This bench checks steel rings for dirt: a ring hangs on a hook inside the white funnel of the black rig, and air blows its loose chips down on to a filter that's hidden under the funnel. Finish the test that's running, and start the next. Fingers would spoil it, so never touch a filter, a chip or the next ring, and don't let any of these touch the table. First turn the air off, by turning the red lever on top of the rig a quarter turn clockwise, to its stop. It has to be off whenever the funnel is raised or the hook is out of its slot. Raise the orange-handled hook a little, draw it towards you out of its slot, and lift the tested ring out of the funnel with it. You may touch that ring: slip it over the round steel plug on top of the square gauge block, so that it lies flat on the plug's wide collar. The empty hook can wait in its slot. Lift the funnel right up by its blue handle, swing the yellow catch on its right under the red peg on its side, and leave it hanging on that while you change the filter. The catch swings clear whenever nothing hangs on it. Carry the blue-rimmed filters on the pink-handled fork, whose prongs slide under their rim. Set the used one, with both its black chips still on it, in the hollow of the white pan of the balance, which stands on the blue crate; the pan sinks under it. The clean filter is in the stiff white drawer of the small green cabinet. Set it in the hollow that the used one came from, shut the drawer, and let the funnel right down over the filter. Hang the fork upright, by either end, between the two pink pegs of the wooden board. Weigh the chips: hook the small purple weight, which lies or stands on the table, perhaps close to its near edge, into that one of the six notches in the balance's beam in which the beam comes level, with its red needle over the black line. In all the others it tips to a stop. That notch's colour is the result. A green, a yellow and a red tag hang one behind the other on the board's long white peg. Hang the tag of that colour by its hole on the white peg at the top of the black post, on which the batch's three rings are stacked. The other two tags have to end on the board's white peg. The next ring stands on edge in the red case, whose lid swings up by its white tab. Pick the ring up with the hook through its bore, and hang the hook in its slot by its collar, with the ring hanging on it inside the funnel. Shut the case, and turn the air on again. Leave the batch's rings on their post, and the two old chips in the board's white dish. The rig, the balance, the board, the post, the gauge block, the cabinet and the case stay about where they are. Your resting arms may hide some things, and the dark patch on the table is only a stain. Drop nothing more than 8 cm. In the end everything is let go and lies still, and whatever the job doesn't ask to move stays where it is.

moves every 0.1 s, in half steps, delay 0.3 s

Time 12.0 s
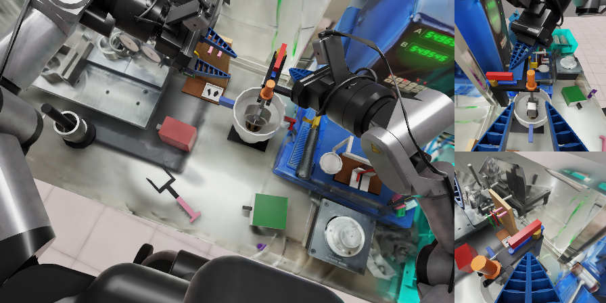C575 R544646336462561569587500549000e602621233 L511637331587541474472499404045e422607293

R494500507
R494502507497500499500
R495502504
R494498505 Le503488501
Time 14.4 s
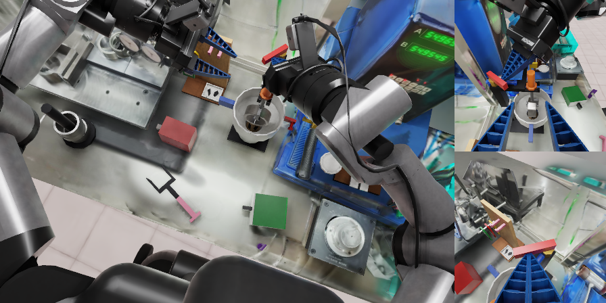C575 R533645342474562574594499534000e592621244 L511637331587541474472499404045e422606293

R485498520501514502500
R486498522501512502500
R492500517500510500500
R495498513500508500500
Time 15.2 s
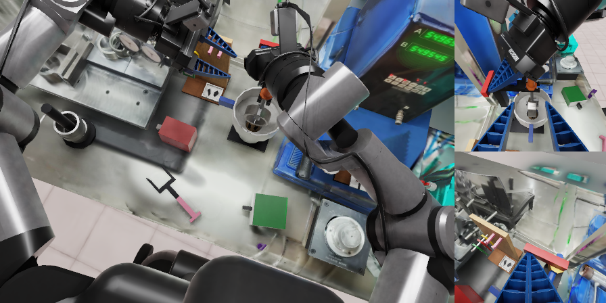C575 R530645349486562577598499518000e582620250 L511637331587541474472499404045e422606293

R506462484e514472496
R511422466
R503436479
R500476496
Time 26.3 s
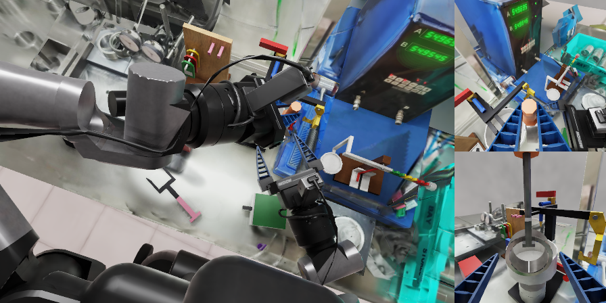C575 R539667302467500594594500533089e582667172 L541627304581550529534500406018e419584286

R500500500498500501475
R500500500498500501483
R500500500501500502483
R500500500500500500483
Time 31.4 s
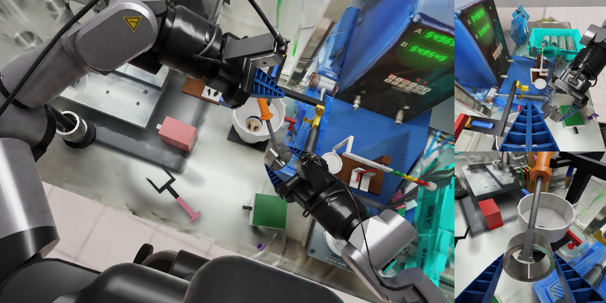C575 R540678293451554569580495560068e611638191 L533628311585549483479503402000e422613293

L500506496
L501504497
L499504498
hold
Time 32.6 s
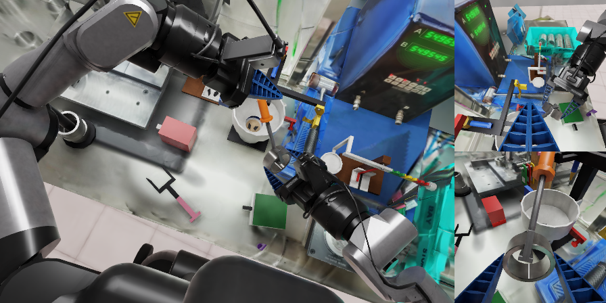C575 R541678293452555568579494561068e612637191 L533629312585549482481497402010e421614292

L487526501471478500500
L487526501470480501500
L487524501469480499500
L487524501469478499500
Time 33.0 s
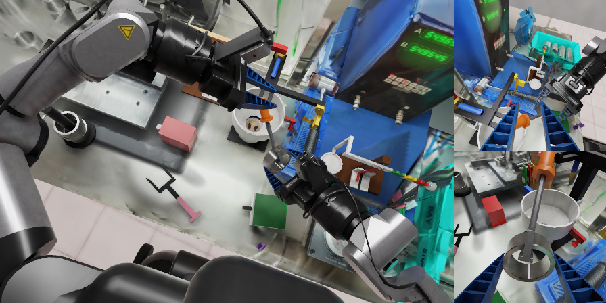C575 R541678293452555568579494561068e612637191 L531634312588544485497475403031e416617290

L486526502471478498500
L486526502471480498500
L487526501470480501500
L487524501470478501500
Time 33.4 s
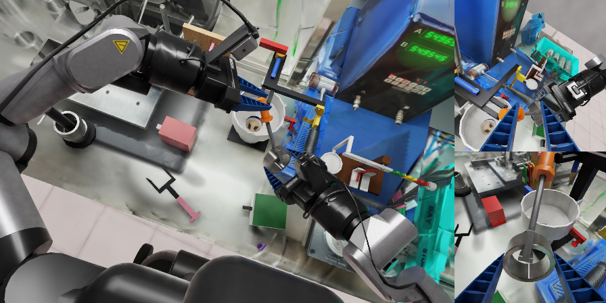C575 R541678293452555568579494561068e612637191 L529639313591540490511453412031e411619287

L487524501469478499500
L487528501469480499500
L489528501471480500500
L490528502473480499500
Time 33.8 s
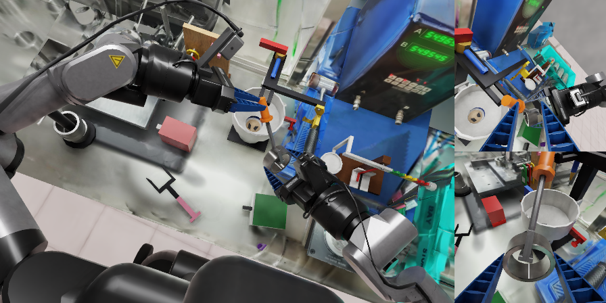C575 R541678293452555568579494561068e612637191 L526643314592538495524434429031e407620284

L494518501484488499500
L499518498489494501500
L504518500489494501500
L506516499491494500500
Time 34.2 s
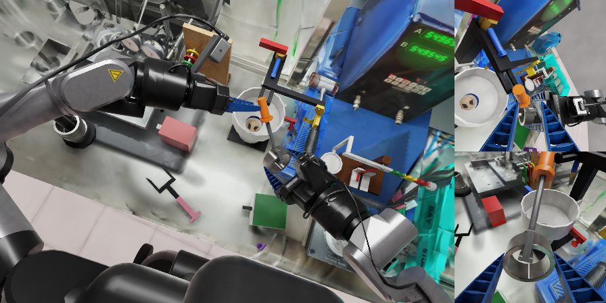C575 R541678293452555568579494561068e612637191 L525648314593537500531422445031e404620282

L509512500
L512512497
L513512499
L509506500
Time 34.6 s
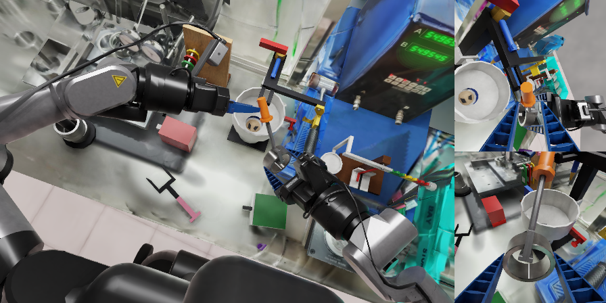C575 R541678293452555568579494561068e612637191 L525651314593538501533419451031e404621282

L510504502
L512502501
L512502501
L510502502
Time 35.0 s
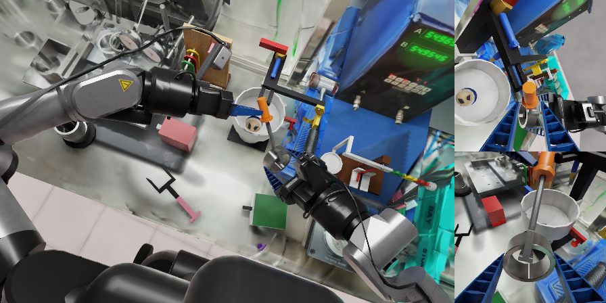C575 R541678293452555568579494561068e612637191 L527653314593538501533419452031e405622283

L510502502
L509502500
L509502500
L507502501
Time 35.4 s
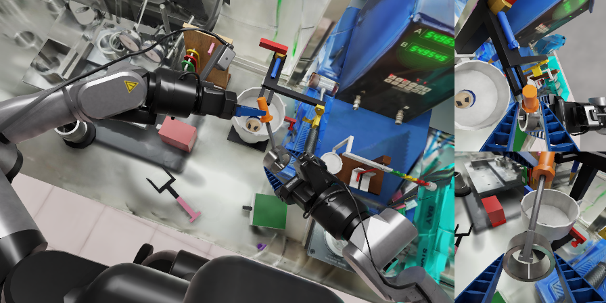C575 R541678293452555568579494561068e612637191 L529654314593538501533419452031e407623284

L508500503
L507500501
L507500501
L509500500
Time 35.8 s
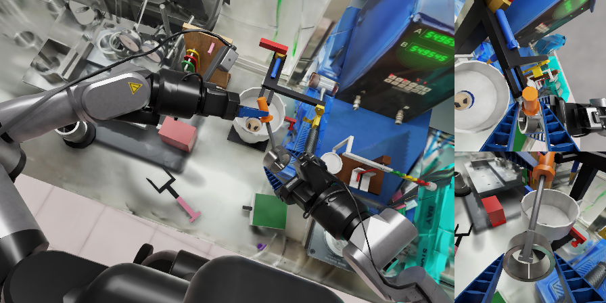C575 R541678293452555568579494561068e612637191 L531655314593538501533419452031e408623284

L510500502
L509502500
L509502500
L507500501
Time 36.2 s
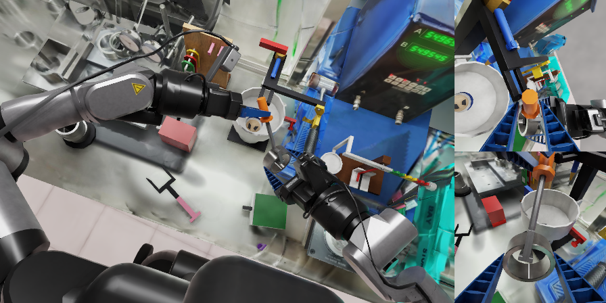C575 R541678293452555568579494561068e612637191 L532655314593538501533419452031e409624285

L505498502502500499469
L503498501502500499469
L501498502500500500483
L501500502500500500483
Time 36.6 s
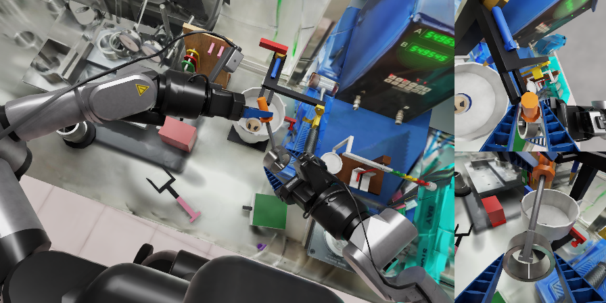C575 R541678293452555568579494561068e612637191 L533656314593537501533419451018e410624285

L500500500500500500483
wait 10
L503494496
L505490496
L509486491
L511486486
L512486483
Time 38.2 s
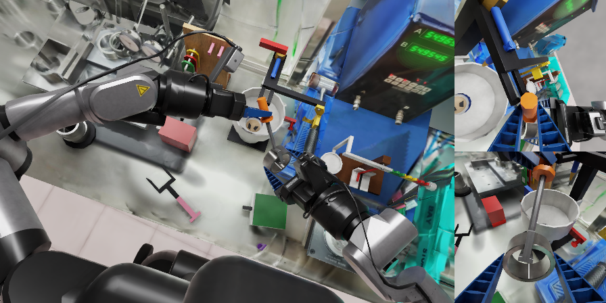C575 R541678293452555568579494561068e612637191 L533655314593538501533419452018e410624285

L514488482
L514488482
L513488481
L508480489
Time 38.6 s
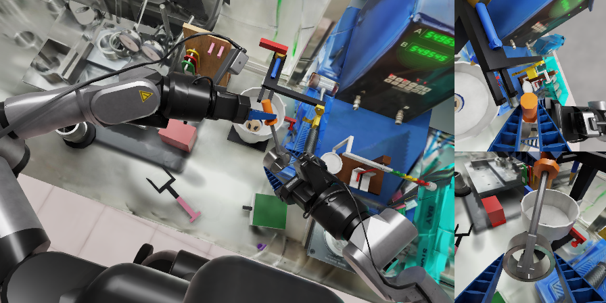C575 R541678293452555568579494561068e612637191 L535653311593538501533419452018e410621286

L504472498
L502474504
L498472505504502498490
L494470507506504499490
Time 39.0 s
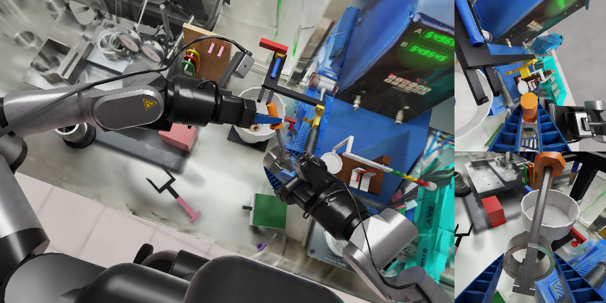C575 R541678293452555568579494561068e612637191 L537650308593538501533419452018e411618287

L493468512506504499490
L496476511506504499490
L495478509515512500490
L494480505526520499490
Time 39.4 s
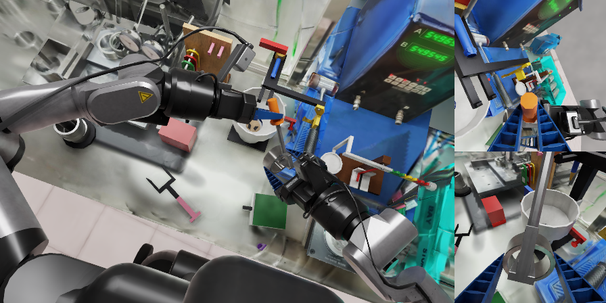C575 R541678293452555568579494561068e612637191 L536645309593538500532421448018e411617287

R507500490497500499490 L494480505527522496490
R514500482495498498490 L493486503525524497490
R520500477495498498490 L495486504526524499490
R521500479495498498490 L495486504528522498490
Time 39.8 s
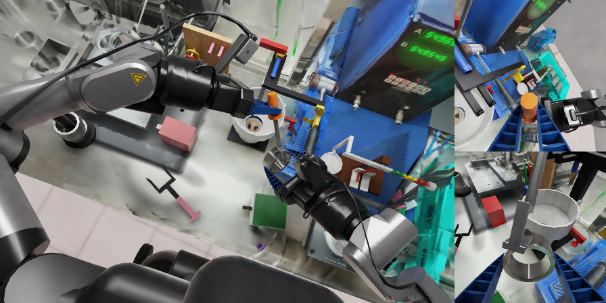C575 R541678293452556568579494561068e612635191 L535642310592538494524431432018e412618288

R520502477494498496490 L497484504530524497490
R521502479494500496490 L495486503528524498490
R520500477494498496490 L497484504528524498490
R520500477494498496490 L497484504528524498490
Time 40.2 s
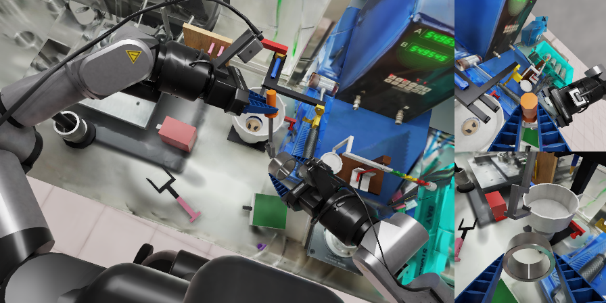C575 R544677289451558565578496563068e614630189 L533641311591540487512445417018e415621289

R521500479494500496490 L497486504527524496490
R520502477494498496490 L495488504528524498490
R520502477494498496490 L495490504528524498490
R523502478495500498490 L498490505530524497490
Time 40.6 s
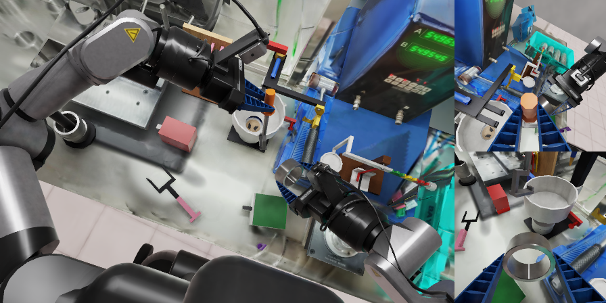C575 R548677284452562562577497564068e616622186 L531639311588543479495464407018e419621291

R520500477495498498490 L498496505528524498490
R522502476494498496490 L499498507528524498490
R523502478494500496490 L502508510517514499490
R522502476494500496490e498472486 L505516511506506499490
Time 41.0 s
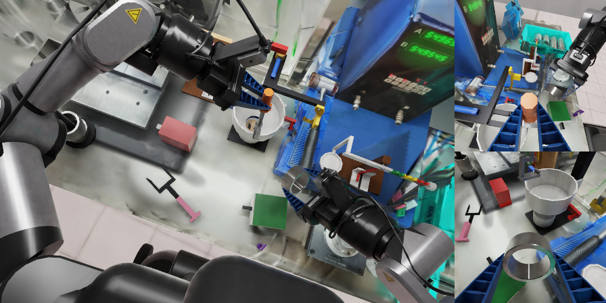C575 R552677279451566558576498565068e617614183 L530639312583549472475488404018e424620293

R522502476494498496490 L505524511504504500490
R521504475491498495490 L505526511504504500490
R525504477491500495490 L505526511
R523502478494500496490 L504526509502504499490
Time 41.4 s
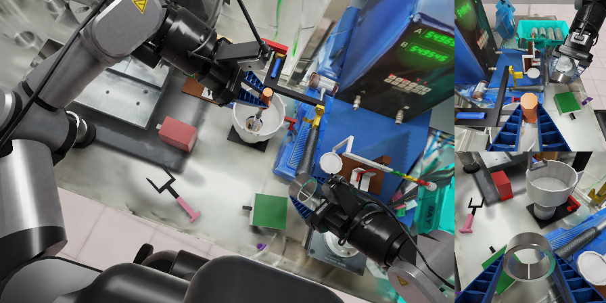C575 R555677275452568555575499567068e617608181 L530641315581551471468497405018e427621294

R523502478493500494490 L502516504e503492501
R525504477490500493490 L500504500e496486502
R522504476490498493490 L499496503
R525504477490500493490 L503496501
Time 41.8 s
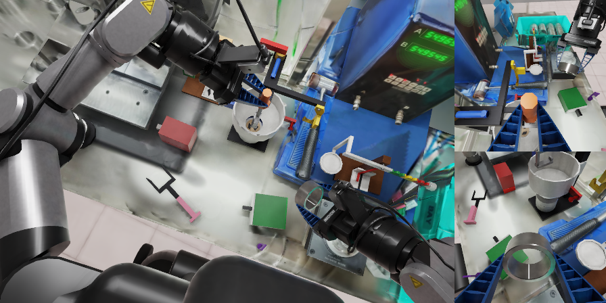C575 R559677271453572551574500567068e616600179 L531647316581551470466499406018e430622294

R525504477490500493490
R524504480491500495490
R526504479490500493490
R527504478489500492490
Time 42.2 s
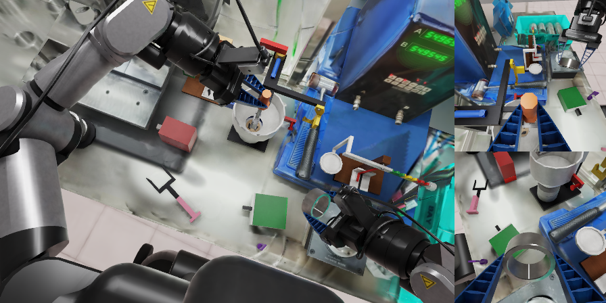C575 R563677266456577546573501568068e614592179 L530647317580551470466499406018e429621294

R527504477489498490490
R526504479489500490490 Le496488500
R525502482489500490490 Le494486501
R526502481487498486490 L497502504
